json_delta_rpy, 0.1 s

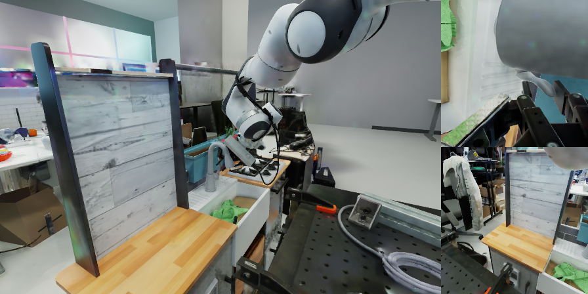R 725 -380 212, 65 4 -76, 74 20 65, 28. Camera 243 366 549, 53 -81 -27, -84 -55 0

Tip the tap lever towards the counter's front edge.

{"arm": {"position": {"x": -2.9, "y": -0.2, "z": -1.8}}}
